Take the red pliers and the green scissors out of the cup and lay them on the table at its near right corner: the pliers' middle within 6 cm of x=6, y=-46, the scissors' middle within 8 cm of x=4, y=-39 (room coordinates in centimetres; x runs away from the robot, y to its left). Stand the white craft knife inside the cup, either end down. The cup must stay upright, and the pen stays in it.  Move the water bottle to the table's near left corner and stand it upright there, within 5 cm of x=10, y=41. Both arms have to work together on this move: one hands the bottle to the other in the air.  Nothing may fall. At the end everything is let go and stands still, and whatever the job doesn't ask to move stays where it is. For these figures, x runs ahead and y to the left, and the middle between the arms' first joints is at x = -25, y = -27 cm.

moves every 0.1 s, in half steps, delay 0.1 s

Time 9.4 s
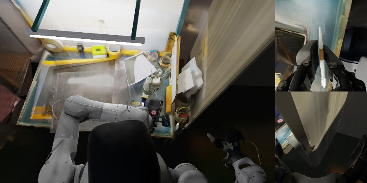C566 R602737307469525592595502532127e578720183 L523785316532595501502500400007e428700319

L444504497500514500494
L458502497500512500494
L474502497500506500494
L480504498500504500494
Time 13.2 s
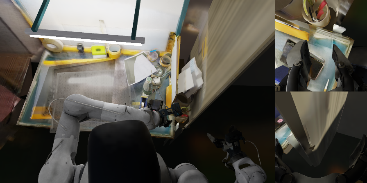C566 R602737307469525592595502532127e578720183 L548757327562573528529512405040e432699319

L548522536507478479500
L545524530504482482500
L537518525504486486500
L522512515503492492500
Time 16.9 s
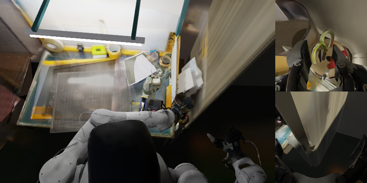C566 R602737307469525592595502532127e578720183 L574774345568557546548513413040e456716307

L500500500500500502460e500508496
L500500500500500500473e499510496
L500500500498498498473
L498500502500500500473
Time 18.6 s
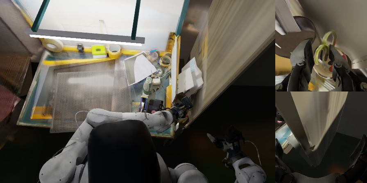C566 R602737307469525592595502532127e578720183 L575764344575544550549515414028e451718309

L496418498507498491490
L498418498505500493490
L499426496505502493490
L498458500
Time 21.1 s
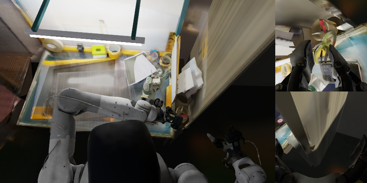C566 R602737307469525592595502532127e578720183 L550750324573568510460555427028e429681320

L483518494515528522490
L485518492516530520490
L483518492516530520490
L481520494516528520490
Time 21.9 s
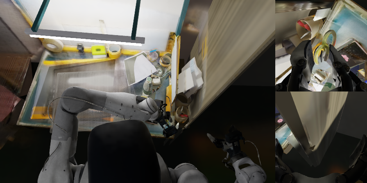C566 R602737307469525592595502532127e578720183 L542757321553585501421550465028e437670318

L483520492515528522490
L483518494516528520490
L481518492516528520490
L481520492516528520490
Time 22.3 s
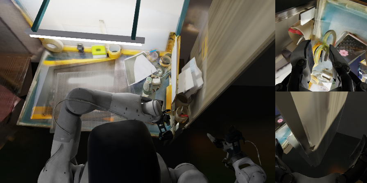C566 R602737307469525592595502532127e578720183 L538761319540592501409540487028e443666316

L483520492516528520490
L483520494515528522490e545472475
L483518494515528522490e548470474
L480518496517528522490
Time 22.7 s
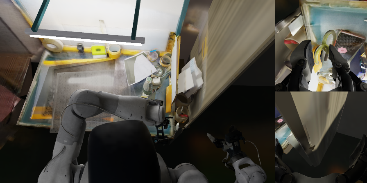C566 R602737307469525592595502532127e578720183 L535765317527596504404526510028e451662313

L478518495518528520490
L481520494516528520490
L479522491515528522490
L481522492515528522490
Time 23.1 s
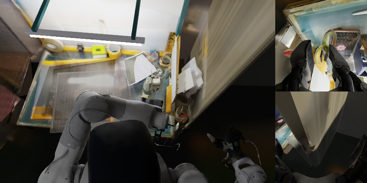C566 R602737307469525592595502532127e578720183 L531769315515598511406510532027e459659308

L484526496514524518490
L486532498510518513490
L490534499505510509490
L496530500
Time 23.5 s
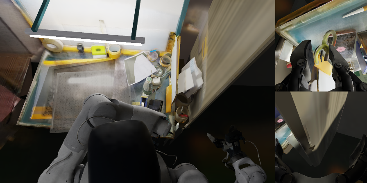C566 R602737307469525592595502532127e578720183 L528774314506598518412497546027e465659304

L498526500
L500516500
L500514500e497522512
L502514502e494524513
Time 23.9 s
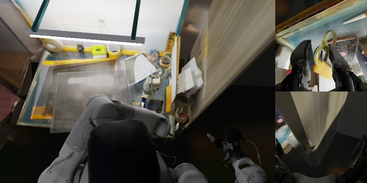C566 R602737307469525592595502532127e578720183 L527778314505598518412495547027e467662304

L502514498
L502512500
L500514502
L500514500
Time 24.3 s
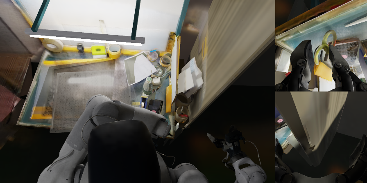C566 R602737307469525592595502532127e578720183 L527781314505598518412496547027e466665306

L500508500502500500528
L502502500502500500528e497510506
L500502500500500500524e495508505
L500502498498500500506
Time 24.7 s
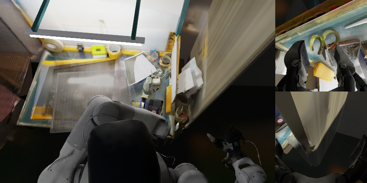C566 R602737307469525592595502532127e578720183 L527782314505598519412495547050e466667306

hold
hold
hold
hold
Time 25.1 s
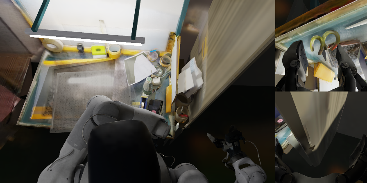C566 R602737307469525592595502532127e578720183 L527782314505598519412496547054e466667307

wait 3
L500482496
L499464494
L502456496498496498487
L504458499495492495487
L512470503487482490492
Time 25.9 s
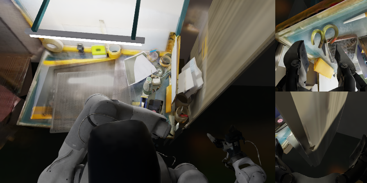C566 R602737307469525592595502532127e578720183 L528776314505598518411497546046e464664307

L517480508481474488500
L519486512480470485500
L521488511480470485500e480506514
L521488513478470485500e483506510
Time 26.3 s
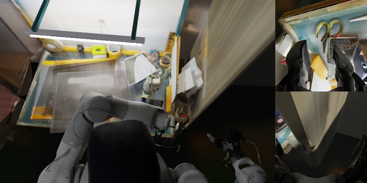C566 R602737307469525592595502532127e578720183 L531772314511599506405509529042e459665310

L520488517480470485500
L518488518480468485500
L523488513480468485500
L523486513480470485500
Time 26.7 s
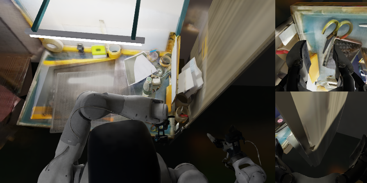C566 R602737307469525592595502532127e578720183 L534770317521598495402521505042e455667313

L523486513480470483500
L522486515478468483500e481508510
L521486513478470485500e483508508
L518490518481470488500
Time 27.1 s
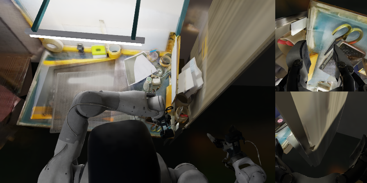C566 R602737307469525592595502532127e578720183 L539767318533593485407530480042e450671315

L520490519480468485500
L524490515478470483500
L526490517480470485500
L526492519480470485500
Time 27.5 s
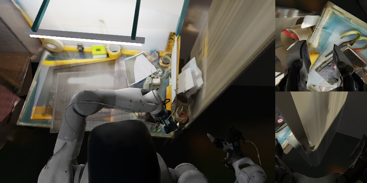C566 R602737307469525592595502532127e578720183 L543765321546587480417534456042e446675317

L528492520480470485500
L528496522478468485500
L532496522478468485500
L531498524480468485500
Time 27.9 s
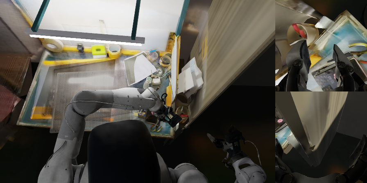C566 R602737307469525592595502532127e578720183 L549764325559578479432533434042e444681319

L531498524480470485500
L530498522478470485500
L531498524478468485500
L531500524480468485500
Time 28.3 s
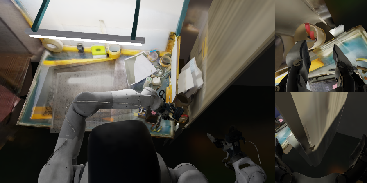C566 R602737307469525592595502532127e578720183 L556763329571568482452528417042e443688319

L532502522480470485500
L530510518479472487500
L528514516483476490500
L525516509487482492500
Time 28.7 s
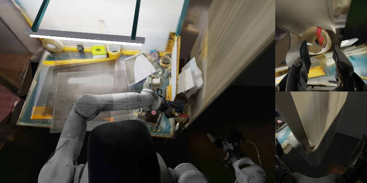C566 R602737307469525592595502532127e578720183 L562764333580559489472519406042e443695318

L516508504493490495500
L512508503494492497500
L512508503494492497500
L510512501494492497500
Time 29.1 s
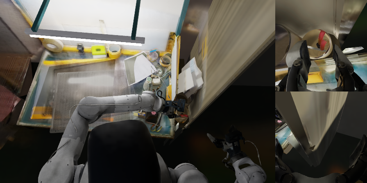C566 R602737307469525592595502532127e578720183 L565766335583556492480514403042e444700317

L510510501494494497500
L510510501497494496500
L512508501497494496500
L508508501496496498500
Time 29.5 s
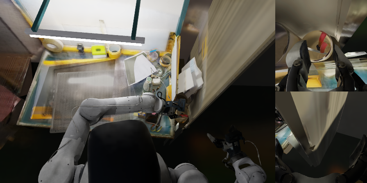C566 R602737307469525592595502532127e578720183 L567769335584554494485512402042e445702316

L506504501
Le498510498
hold
hold
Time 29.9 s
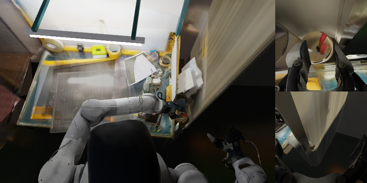C566 R602737307469525592595502532127e578720183 L568769335585553494486511402042e446704316

hold
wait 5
L514514500502502502500
L526526501505506505500
L525522497504506502500
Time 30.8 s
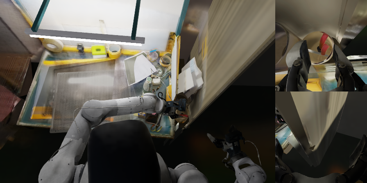C566 R602737307469525592595502532127e578720183 L569771335584554494485512402042e448705315

L522518499
L520518500
L523516495
L513510496
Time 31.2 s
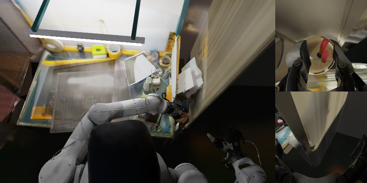C566 R602737307469525592595502532127e578720183 L574774335584554493484512402042e454708312

L510508497
L510508497
L515508496
L513508496e514518486
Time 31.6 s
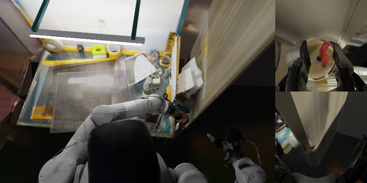C566 R602737307469525592595502532127e578720183 L576776335584554493484512402042e458709310

L513508496e512520485
L515504496
L510502497500500500460
L504502499502500500460
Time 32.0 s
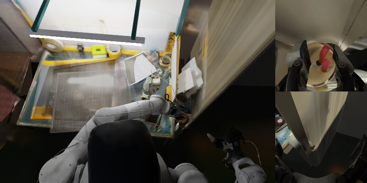C566 R602737307469525592595502532127e578720183 L578777335584555493483513402035e460712307

L500500498502500500471
L500502496500502500486
L500502498500500500487
L500502500500500500487
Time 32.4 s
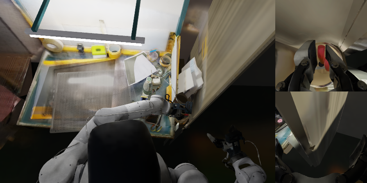C566 R602737307469525592595502532127e578720183 L578777335584554493483513402014e460712307

hold
hold
hold
hold
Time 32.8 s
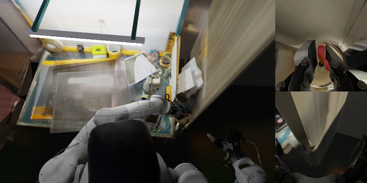C566 R602737307469525592595502532127e578720183 L578777335584554493483513402014e460711307

L500480500
L498458502
L499440508
L499436510
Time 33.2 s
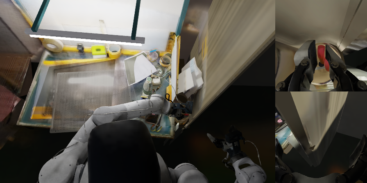C566 R602737307469525592595502532127e578720183 L578774334583555492483512402014e458709309

L499424506501500492490
L500412504500500486490
L498408504500500484490
L498408504500500484490
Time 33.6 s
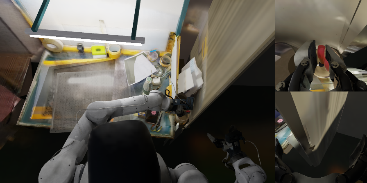C566 R602737307469525592595502532127e578720183 L577760335586551492483513402014e453704313

L500440502499500490490
L502474502e490504503
L502492502e496508500
L502492502
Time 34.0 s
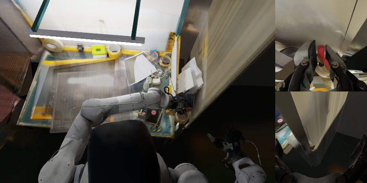C566 R602737307469525592595502532127e578720183 L577751335588546492484514402014e449702315

L501494504
L502494502
L500494502
L500496502
hold
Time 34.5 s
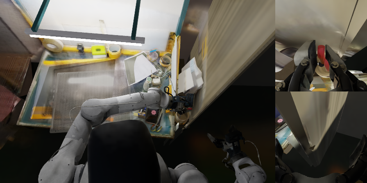C566 R602737307469525592595502532127e578720183 L577751335588546492484514402014e448703316

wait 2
L487498488510502503490
L473498475517504506490
L459500459527510511490
L452500452531512514490
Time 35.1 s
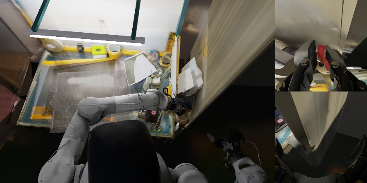C566 R602737307469525592595502532127e578720183 L573750333587549495482522404014e444700317

L453502452533512514490
L457508456535514514490
L462516461534514516490
L468520466532512516490
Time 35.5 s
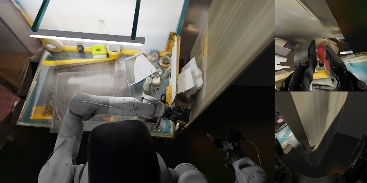C566 R602737307469525592595502532127e578720183 L565751325582558500471541413014e437693319

L475524471533512514490
L477526475535512514490
L481530475535512514490
L485532474533512514490
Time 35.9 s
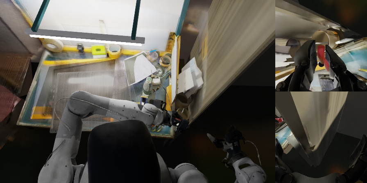C566 R602737307469525592595502532127e578720183 L560755320576564509461557428014e438688320

L487536478532512516490
L488536480534512516490
L490536481535512514490
L488536480533512514490
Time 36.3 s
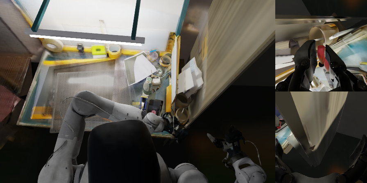C566 R602737307469525592595502532127e578720183 L557762317570568520449567446014e444684319

L488538480533512514490
L488536480535512514490
L488538480533512514490e534514488
L488540482531510514490e529524490
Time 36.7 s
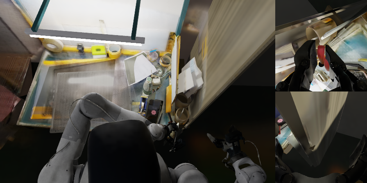C566 R602737307469525592595502532127e578720183 L555768313566569531439573468014e451682316

L490544485523508511490
L494542485517506508490
L495526495507502505490e502534498
L498524498e490542503
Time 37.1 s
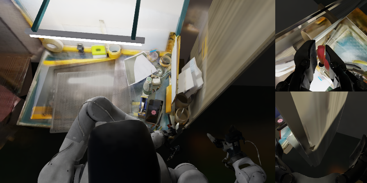C566 R602737307469525592595502532127e578720183 L554775311563568538433572482014e456686315

L498524502500498500490
L498526500
L498516500
L500512500e486536502
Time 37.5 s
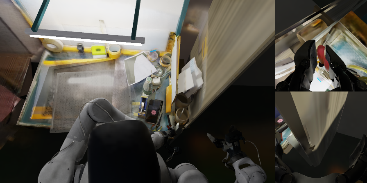C566 R602737307469525592595502532127e578720183 L554779311562568538432572483014e455692315

L500512500e480544502
L498518500
L500516500
L500514502
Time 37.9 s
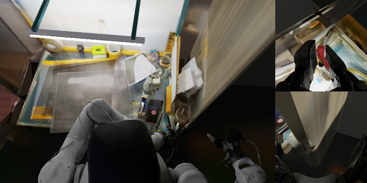C566 R602737307469525592595502532127e578720183 L554782311562568538432572483014e453698315

L500512498e488530499
L500508498502502500514e488528499
L498506500500500500513
L500500502500500500511
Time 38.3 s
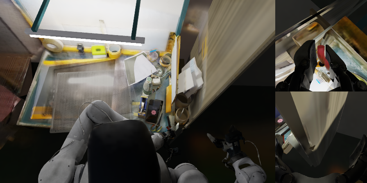C566 R602737307469525592595502532127e578720183 L554784310563568538432572484019e452701314

hold
hold
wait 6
L491488495
L481474490
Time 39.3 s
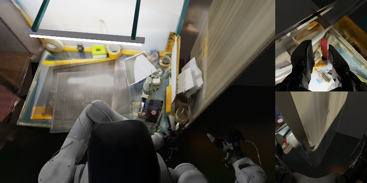C566 R602737307469525592595502532127e578720183 L553783311563568538432572483026e451701315

L477466487498498500500
L477464487498496502500e473500509
L472472495491488505500e473508507
L472478499485480506500
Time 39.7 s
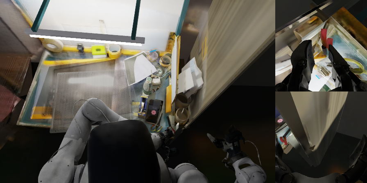C566 R602737307469525592595502532127e578720183 L548778309560570539431570480026e447700316

L469482504483474508500
L469482506483472510500
L467484508481472510500
L467482508481472508500
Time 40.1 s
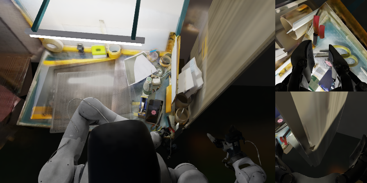C566 R602737307469525592595502532127e578720183 L541775310547579540432561459026e444701317

L467484510483470510500
L467484508483470510500
L469488508481470510500
L465492510481470510500
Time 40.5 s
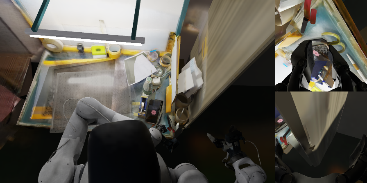C566 R602737307469525592595502532127e578720183 L533773312532587537438549438026e442701317

L462496512481470510500e499466508
L463500510483470510500e501454508
L462500517487470510500
L458508513484470512500
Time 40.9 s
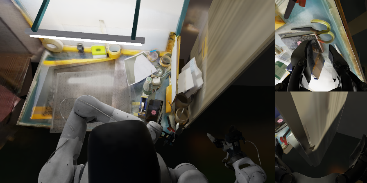C566 R602737307469525592595502532127e578720183 L526773313518594529451534420026e441697318

L456512511483470510500e493474505
L457514507481470510500e495464505
L454514515484470512500
L456516513484472512500
